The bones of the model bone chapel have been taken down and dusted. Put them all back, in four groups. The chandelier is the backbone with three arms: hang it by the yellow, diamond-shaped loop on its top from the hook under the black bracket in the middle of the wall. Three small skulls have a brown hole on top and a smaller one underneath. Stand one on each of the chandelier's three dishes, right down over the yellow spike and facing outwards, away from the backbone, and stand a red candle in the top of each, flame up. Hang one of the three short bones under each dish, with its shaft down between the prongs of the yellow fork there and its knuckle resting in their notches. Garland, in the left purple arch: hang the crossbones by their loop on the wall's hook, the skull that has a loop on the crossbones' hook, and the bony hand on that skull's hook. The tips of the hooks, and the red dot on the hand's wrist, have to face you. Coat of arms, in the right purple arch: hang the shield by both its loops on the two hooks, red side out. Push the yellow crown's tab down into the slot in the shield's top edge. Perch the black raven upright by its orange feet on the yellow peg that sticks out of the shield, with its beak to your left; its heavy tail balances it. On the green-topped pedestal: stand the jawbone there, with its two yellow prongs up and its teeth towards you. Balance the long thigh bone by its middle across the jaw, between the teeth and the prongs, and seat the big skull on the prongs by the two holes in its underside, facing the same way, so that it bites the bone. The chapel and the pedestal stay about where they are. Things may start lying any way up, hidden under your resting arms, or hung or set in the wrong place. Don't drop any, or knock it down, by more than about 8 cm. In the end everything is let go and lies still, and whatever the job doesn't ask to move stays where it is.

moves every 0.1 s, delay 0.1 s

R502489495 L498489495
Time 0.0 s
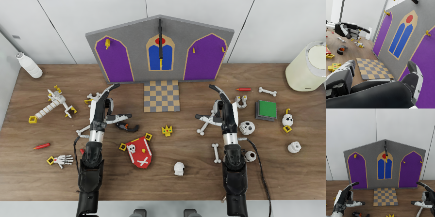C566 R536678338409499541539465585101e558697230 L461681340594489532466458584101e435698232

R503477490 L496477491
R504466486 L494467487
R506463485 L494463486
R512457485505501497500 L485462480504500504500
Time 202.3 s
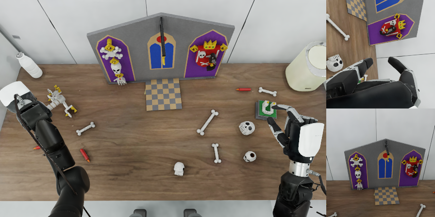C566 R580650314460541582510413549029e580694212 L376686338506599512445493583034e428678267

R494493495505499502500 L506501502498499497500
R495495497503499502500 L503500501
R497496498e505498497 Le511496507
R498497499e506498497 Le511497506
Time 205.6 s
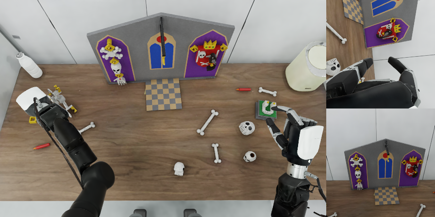C566 R578648312458537583512411545029e580694210 L385696339508599509443497582021e446678270

L500500500500500500485
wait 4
L500485500
L500470500501500500490
L501459504503506505490
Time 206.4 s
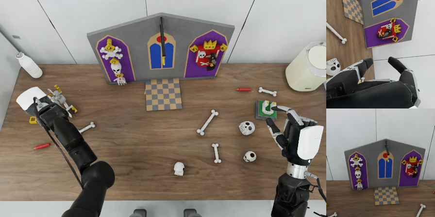C566 R578648312458537583512411545030e580694210 L386695338511599507443500582021e446678271

L500453507505511510490
L502457505504514513490
L504463502503515514490
L509468500502515515490
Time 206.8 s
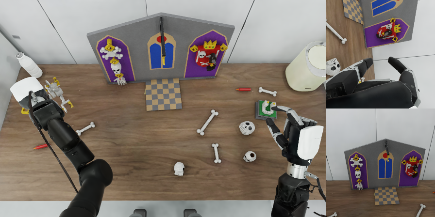C566 R578648312458537583512411545030e580694210 L388678342498599512460488591021e444677271

L512471497501515515490
L518470495502515515490
L521468494503514515490e478512484
L531466491505513515490e477513482
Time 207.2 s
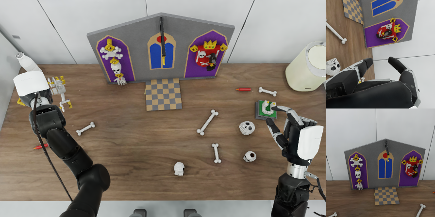C566 R578648312458537583512411545030e580694210 L395668341484597517483480596021e441680267

L536465488506513517490
L538473488506513513490
L538481489504512510490e490508488
L536486488503510508490e485506489
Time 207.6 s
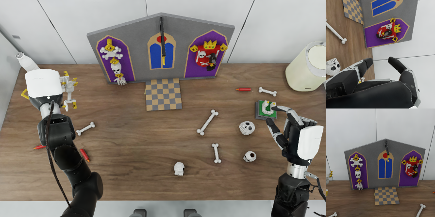C566 R578648312458537583512411545030e580694210 L409657337471592528502472596021e436684263

L523492493501506506490
L521493493502506506490
L528492492502508506490e487502493
L536490490503511507490e484501493
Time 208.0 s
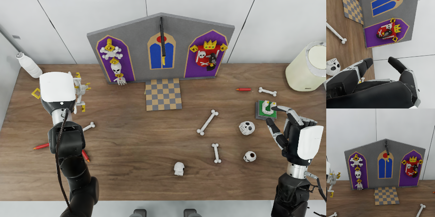C566 R578648312458537583512411545030e580694210 L419655334467589532514471595021e433685260

L523493493502508506490
L523493493503508506490
L528493492503509506490
L536491491504511507490e491499498
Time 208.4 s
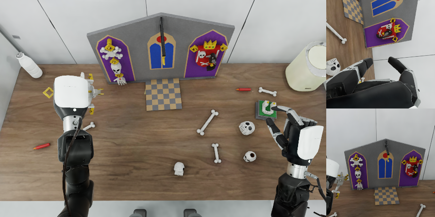C566 R578648312458537583512411545030e580694210 L429652331464585539527470591021e430686259

L538491491504512507490e488498499
L538492490504513508490
L537492490504512507490
L538495489503512507490
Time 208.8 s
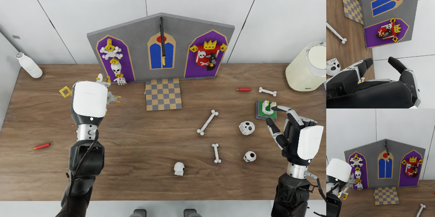C566 R578648312458537583512411545030e580694210 L443649328464580548544469584021e429685258

L539496489503513507490e494497502
L539497488503513507490e491495504
L537499489503513509490
L536500489503512510490
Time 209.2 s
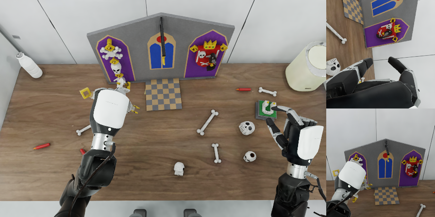C566 R578648312458537583512411545030e580694210 L458649324466575556560471574021e429685259

L533501490502511509490
L534503490502512510490e495492509
L537504490502513511490e492489512
L528502492502510510490
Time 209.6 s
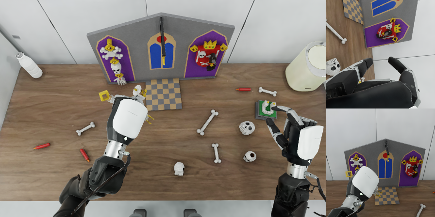C566 R578648312458537583512411545030e580694210 L471651320465570563575480563021e428684261

L525503493502509511490
L526505493503510515490
L530507496504512517490e489482517
L530507500505513516490e485477521
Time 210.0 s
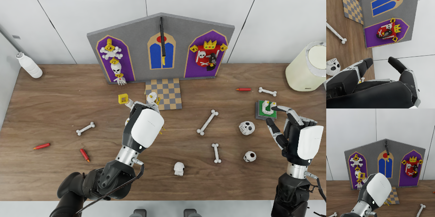C566 R578648312458537583512411545030e580694210 L481653317464562570585491552021e427680264

L529504506507514515490
L530502508507515513490
L529503511507516512490e482471519
L526503514508516511490e479465521
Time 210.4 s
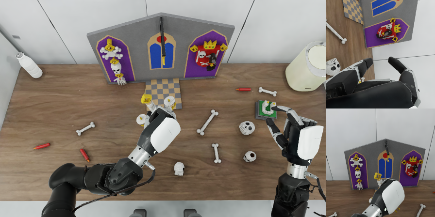C566 R578648312458537583512411545030e580694210 L494656319471550582595503532021e421672270

L518501519509516512490
L513500522509515512490
L505498526509513512490
L499497529509513512490e477456515
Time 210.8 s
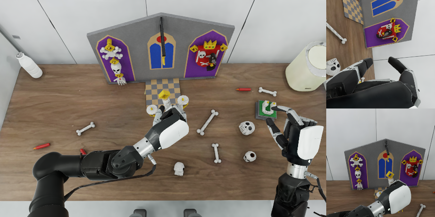C566 R578648312458537583512411545030e580694210 L502657325485538591598515510021e414661276

L493494531508510511490e478455514
L489492531506506509490
L490491527505504506490
L492493519504503504490
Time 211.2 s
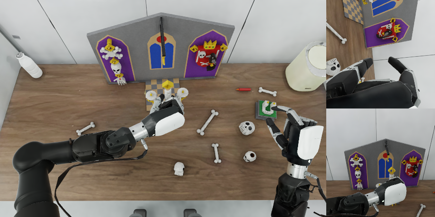C566 R578648312458537583512411545030e580694210 L500657335492530595597526499021e408650280

L495495515502501502490
L497495513
L499495512
L499496511e501492504
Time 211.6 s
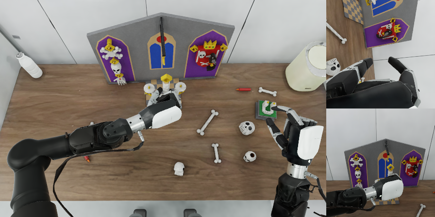C566 R578648312458537583512411545030e580694210 L499656339493529596596528498021e407646281

L499496510e501492504
L500496509
L499496509
L499496506
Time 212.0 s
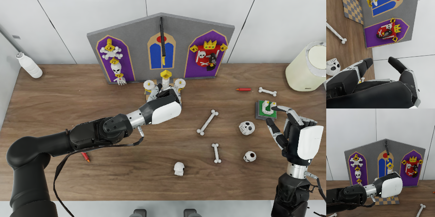C566 R578648312458537583512411545030e580694210 L498656342493528596596528499021e407645281

L500496503
L501496501
L501496501
L500497501
L500497501
L500497501
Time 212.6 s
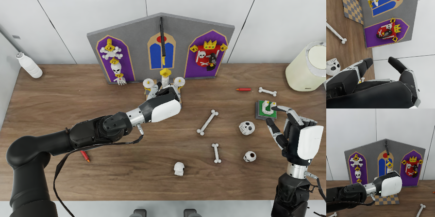C566 R578648312458537583512411545030e580694210 L498656343493528596596528499021e407644282

L500498500
hold
hold
hold
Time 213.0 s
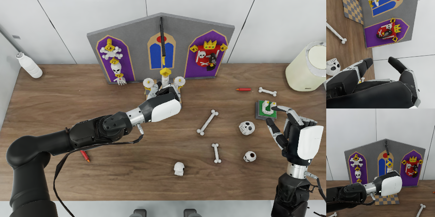C566 R578648312458537583512411545030e580694210 L498655343493528596596528499021e407644282

L499498503501500499490
L498497505
L497497507502500499490
L498498504
L499499502
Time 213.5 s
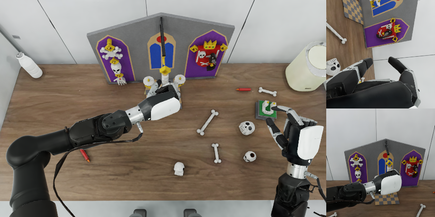C566 R578648312458537583512411545030e580694210 L498654345494527596597526499021e407644282

hold
hold
L499501504
L499501507
L498501509
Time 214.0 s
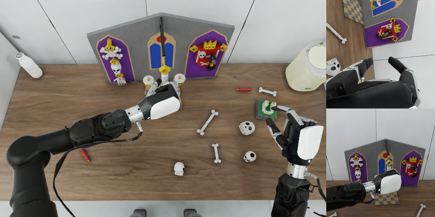C566 R578648312458537583512411545030e580694210 L498655346494527596596526499021e407644282

L499500506
L499500506
L500500506
L500500507
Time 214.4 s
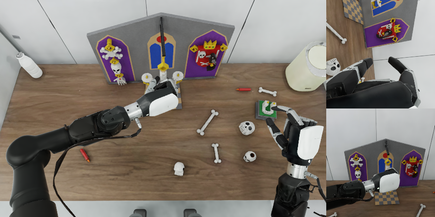C566 R578648312458537583512411545030e580694210 L497655348494526596596526499021e408644282

L501500504
hold
hold
hold
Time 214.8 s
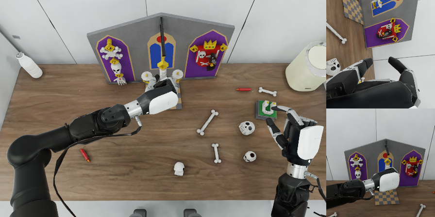C566 R578648312458537583512411545030e580694210 L497655349493526596596526499021e408644282

hold
L501500504
L502500508
L501500510
L500501509
L500501506
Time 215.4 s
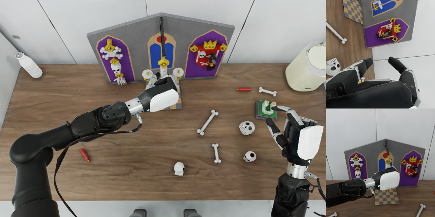C566 R578648312458537583512411545030e580694210 L497655352494526596596526499021e410644283

L500504503
L500506500
L500508499
L500508499
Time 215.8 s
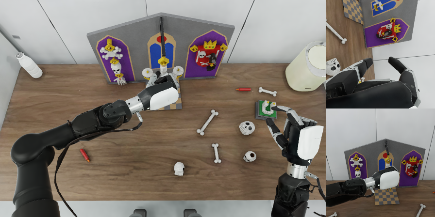C566 R578648312458537583512411545030e580694210 L497655353494525596597526500021e410644283

L500507499
L500505499
L500502499
L500502499
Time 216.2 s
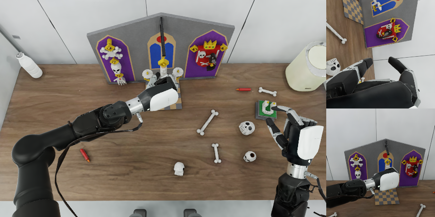C566 R578648312458537583512411545030e580694210 L497657353493526596596526500021e410645283

L500502499
L500502499
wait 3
L500501500499500500526
L500500500499500500526
L500500500499500500519
L500501500500500500506
hold
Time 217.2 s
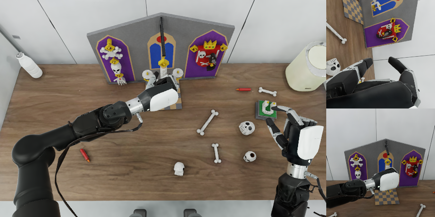C566 R578648312458537583512411545030e580694210 L497657353493526596597526500034e410645283

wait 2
L498494492
L496487484
L494482476
L490480476500500500500
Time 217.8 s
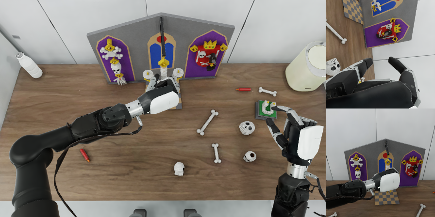C566 R578648312458537583512411545030e580694210 L497654348494527596597526499034e408644282

L497491476493497497500
L505502476486494495500
L513509476483494494500
L519513474483496494500
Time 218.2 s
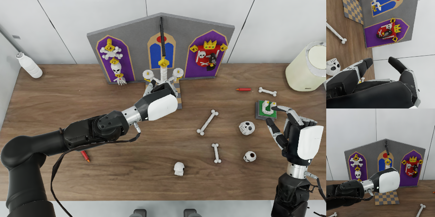C566 R578648312458537583512411545030e580694210 L496653340489542590598521502034e407643282

L520516472482496495500
L521518471482496496500
L523517471482497496500e522507508
L524517470482498495500e522507507
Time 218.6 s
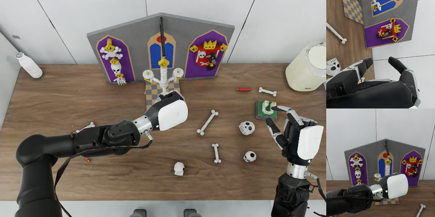C566 R578648312458537583512411545030e580694210 L504661329487565575599516504034e414647284

L516510481489499497500
L517509481489499497500
L519513478485498496500
L517509482489499496500
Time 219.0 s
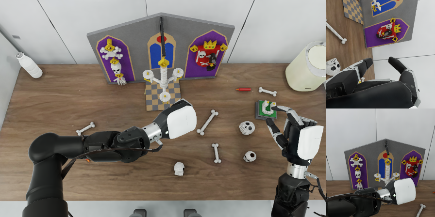C566 R578648312458537583512411545030e580694210 L510666321488578561599512503034e420650285

L520509482488499496500
L522514480483498496500
L518509485488499496500
L519509487489498496500
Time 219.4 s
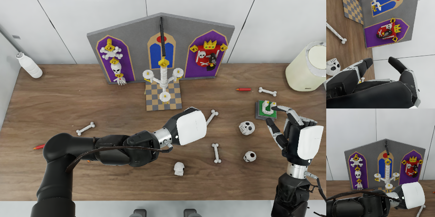C566 R578648312458537583512411545030e580694210 L518669314493588547600507501034e428653286

L523513484484497495500
L517511488488498497500
L520511488488499497500
L524514488483498496500
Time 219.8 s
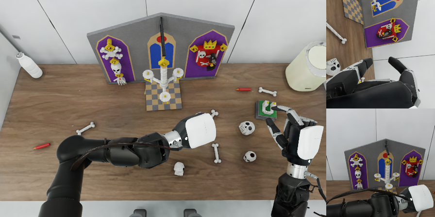C566 R578648312458537583512411545030e580694210 L525673309497595532600503502034e436657286

L529519489480497496500
L531520489480498496500
L530524491480498497500e530519490
L527525494481498497500e528518489
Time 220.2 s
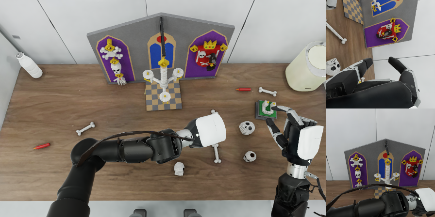C566 R578648312458537583512411545030e580694210 L536680305501600506600499505034e444661284

L518519496486498498500
L513519497489499499500
L512518498490500500500
L510519498490500501500
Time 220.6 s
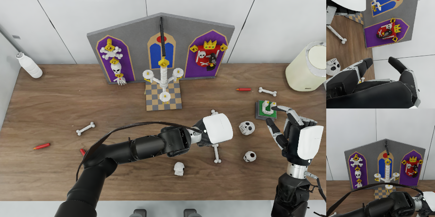C566 R578648312458537583512411545030e580694210 L542687303503599488600498505034e451665281

L508516499491499500500
L505510500495499500500
L504509499496500500500
L503508498496500500500
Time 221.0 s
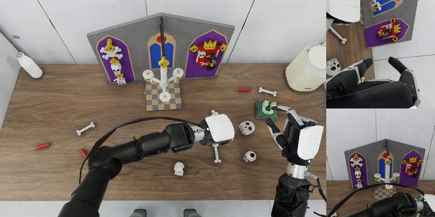C566 R578648312458537583512411545030e580694210 L544691303502598481600499506034e454666280

L503509499495500500500
L502509499496500501500
L502509500496500501500
L503508499496500500500
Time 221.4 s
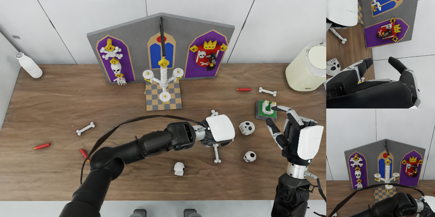C566 R578648312458537583512411545030e580694210 L545694302502597475600500506034e455666280

L502506499
L501503499
hold
hold
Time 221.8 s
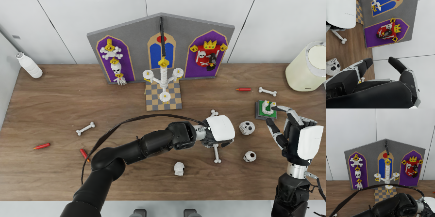C566 R578648312458537583512411545031e580694210 L546696302502596473600499506034e455667279

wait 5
L501511500500500500492
L502519500500501500492
L501519499
L500518498
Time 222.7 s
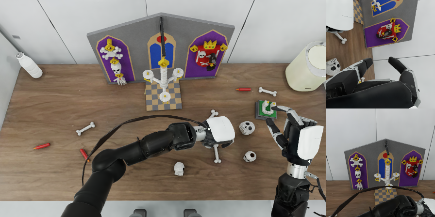C566 R578648312458537583512411545031e580694210 L547700302503596473600499505034e456668278

L501515499
L501514499
L500512499
L500510499
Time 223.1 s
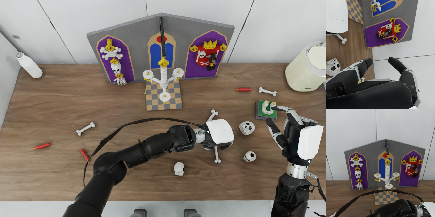C566 R578648312458537583512411545031e580694210 L547705302503596473600499505034e456670277

L501509499
L501510500e500497502
L501510500e500497503
L498509501
